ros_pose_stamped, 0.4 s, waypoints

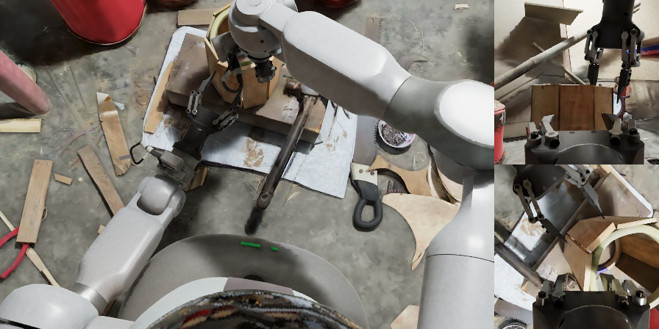R 563 96 317, 20 3 -98, 80 57 18, 49. L 528 157 284, 96 -27 7, -27 -96 5, 69. Camera 118 19 1265, 23 5 -97, 22 -98 0
right_pose: {position: {x: 0.5628, y: 0.0956, z: 0.3171}, orientation: {x: 0.459, y: 0.882, z: 0.059, w: 0.082}}
right_gripper: {position: 0.0487}
left_pose: {position: {x: 0.5284, y: 0.1568, z: 0.2841}, orientation: {x: 0.677, y: -0.078, z: 0.722, w: 0.117}}
left_gripper: {position: 0.0695}

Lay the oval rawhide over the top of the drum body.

right_pose: {position: {x: 0.5535, y: 0.0886, z: 0.3611}, orientation: {x: 0.461, y: 0.882, z: 0.061, w: 0.080}}
right_gripper: {position: 0.0495}
left_pose: {position: {x: 0.4941, y: 0.1660, z: 0.2862}, orientation: {x: 0.704, y: -0.100, z: 0.693, w: 0.122}}
left_gripper: {position: 0.0703}
